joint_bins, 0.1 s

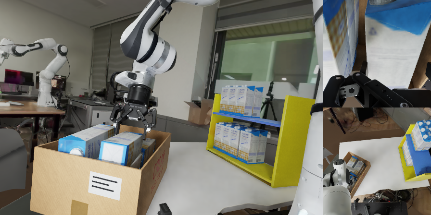R joints 28 12 5 -130 23 128 -141, 358 313 212, -34 15 -93, -38 -92 0, 87. Camera -176 382 359, 96 -29 -7, -28 -95 12

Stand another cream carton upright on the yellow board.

128 129 128 128 128 129 128 255
